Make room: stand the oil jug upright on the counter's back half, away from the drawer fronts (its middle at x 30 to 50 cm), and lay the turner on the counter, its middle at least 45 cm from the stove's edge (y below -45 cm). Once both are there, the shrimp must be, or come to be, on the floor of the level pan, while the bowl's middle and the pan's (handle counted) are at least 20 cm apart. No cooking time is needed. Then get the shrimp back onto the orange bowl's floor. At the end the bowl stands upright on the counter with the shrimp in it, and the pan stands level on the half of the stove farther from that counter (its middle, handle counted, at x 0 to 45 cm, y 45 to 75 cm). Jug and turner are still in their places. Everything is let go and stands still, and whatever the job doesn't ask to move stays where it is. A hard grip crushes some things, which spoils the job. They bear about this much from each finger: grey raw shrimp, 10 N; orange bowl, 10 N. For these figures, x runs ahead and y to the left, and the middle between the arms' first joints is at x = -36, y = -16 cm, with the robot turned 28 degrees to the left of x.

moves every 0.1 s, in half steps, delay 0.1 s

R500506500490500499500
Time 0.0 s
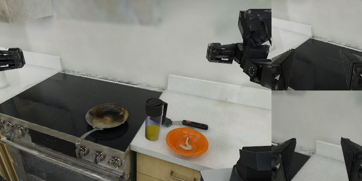C529 R562547405496502600600501504066 L407547393486503599599501514066

R500514500478500498500
R500516500464500497500
R500516500454500498500
R506518502450508500500
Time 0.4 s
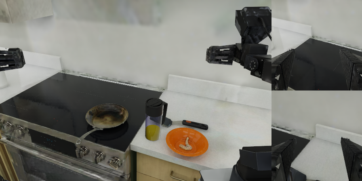C529 R561552405496519598600500504066 L407547393486503599599501514066

R510520505448516500500
R515520507452526498500
R519516510454530496500
R523512510460532497500
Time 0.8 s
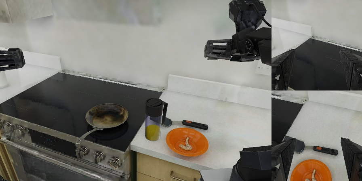C529 R563558405505551586600503492066 L407547393486503599599501514066

R523512510462532499500
R515504509474526500500
R510498505482518500500
R504490504494510501500
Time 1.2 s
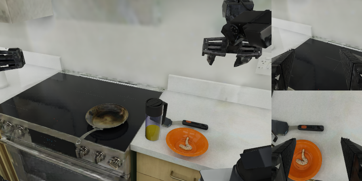C529 R567563406520569570597498475066 L407547393486503599599501514066

R501484506
R499484506
R499484506
R498484504
